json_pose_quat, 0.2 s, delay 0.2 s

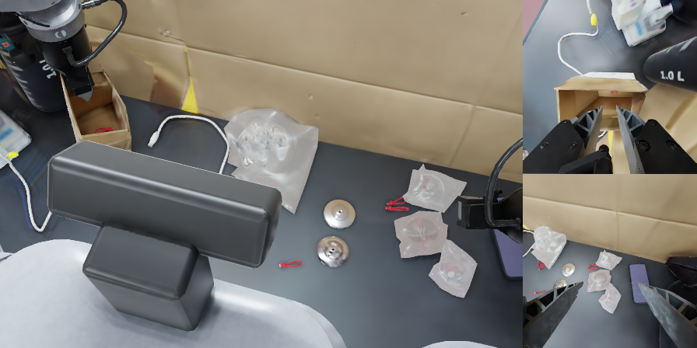R 353 -288 200, 54 16 -83, 28 -96 0, 82. L 408 336 154, -1 0 -100, 76 65 -1, 21. Camera -33 -76 857, 46 13 -88, 27 -96 0
{"right": {"position": [0.353, -0.288, 0.200], "rotation": [0.042, -0.946, -0.134, -0.292], "gripper": 0.082}, "left": {"position": [0.408, 0.336, 0.154], "rotation": [0.006, -0.417, -0.909, 0.001], "gripper": 0.021}}

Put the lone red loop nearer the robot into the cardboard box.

{"left": {"position": [0.390, 0.282, 0.191], "rotation": [0.000, -0.245, -0.969, 0.001], "gripper": 0.024}}
